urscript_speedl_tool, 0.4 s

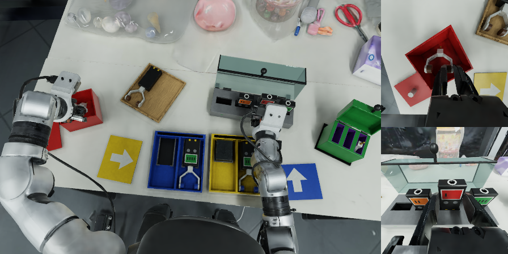R 208 618 299, 19 23 96, 98 1 -19, 40. L -302 627 277, 6 93 35, 97 3 -24, 13. Camera 692, 0 94 35, 100 0 0

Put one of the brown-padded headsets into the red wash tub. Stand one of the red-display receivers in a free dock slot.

speedl(in_tool([-0.030, 0.000, 0.007, 0.00, 0.00, 0.00]), a=5) # right
rq_move(169) # right
speedl(in_tool([-0.001, -0.001, 0.000, 0.00, 0.00, 0.00]), a=5) # left
rq_move(255) # left
